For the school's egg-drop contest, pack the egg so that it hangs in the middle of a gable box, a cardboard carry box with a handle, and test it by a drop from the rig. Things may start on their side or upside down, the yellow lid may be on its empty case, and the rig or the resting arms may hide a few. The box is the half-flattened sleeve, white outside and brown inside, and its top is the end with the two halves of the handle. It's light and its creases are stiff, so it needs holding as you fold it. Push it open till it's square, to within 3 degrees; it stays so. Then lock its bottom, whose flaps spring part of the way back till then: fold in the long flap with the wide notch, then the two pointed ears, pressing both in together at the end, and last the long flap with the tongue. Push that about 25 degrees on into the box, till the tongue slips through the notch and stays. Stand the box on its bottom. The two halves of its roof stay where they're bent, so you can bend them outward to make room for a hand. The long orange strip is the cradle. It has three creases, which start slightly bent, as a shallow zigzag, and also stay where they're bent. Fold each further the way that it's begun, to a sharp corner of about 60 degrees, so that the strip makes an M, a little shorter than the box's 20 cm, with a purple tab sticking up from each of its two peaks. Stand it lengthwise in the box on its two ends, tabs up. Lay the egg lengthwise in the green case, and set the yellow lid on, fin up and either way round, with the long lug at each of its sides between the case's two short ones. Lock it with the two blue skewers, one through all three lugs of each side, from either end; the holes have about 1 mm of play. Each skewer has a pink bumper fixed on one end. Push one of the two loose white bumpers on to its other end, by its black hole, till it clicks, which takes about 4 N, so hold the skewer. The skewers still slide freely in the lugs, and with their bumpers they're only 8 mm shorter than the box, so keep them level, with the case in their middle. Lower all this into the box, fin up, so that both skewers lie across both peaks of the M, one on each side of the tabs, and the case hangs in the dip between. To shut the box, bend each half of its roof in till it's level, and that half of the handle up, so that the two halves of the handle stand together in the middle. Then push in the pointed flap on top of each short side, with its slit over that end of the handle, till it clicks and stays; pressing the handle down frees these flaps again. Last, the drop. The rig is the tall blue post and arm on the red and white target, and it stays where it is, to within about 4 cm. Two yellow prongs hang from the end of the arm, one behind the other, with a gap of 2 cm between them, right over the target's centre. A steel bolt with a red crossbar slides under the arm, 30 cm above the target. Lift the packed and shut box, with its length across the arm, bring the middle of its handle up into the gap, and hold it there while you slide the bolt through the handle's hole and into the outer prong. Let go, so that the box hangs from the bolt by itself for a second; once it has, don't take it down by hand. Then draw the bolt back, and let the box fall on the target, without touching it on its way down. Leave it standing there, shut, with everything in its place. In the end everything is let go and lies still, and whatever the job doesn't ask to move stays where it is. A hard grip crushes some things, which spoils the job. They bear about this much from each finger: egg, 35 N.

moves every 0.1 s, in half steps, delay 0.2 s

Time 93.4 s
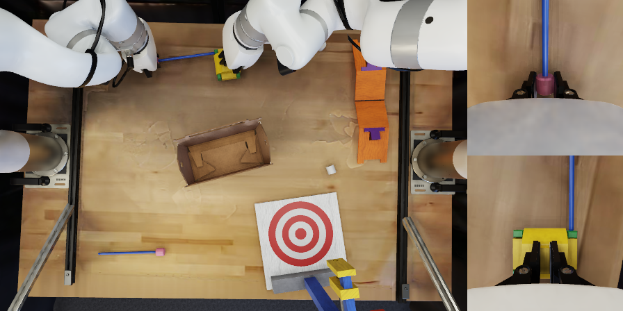C588 R498699317465594496487499599010e603592275 L450710319504600501513500401021e388576268

L547500509
L551498509
L557498509
L559498510
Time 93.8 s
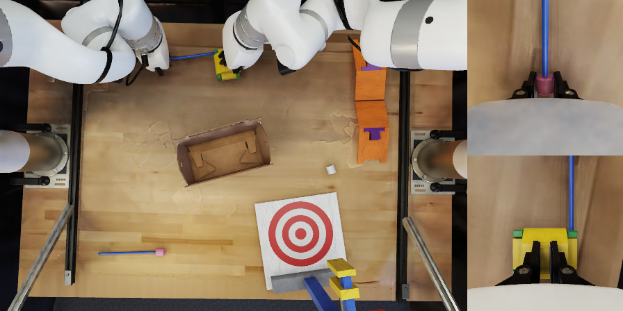C588 R498699317465594496487499599010e603592275 L458710320504600501514500401021e392578271

L565498512
L571498512
L559498510
L545496509
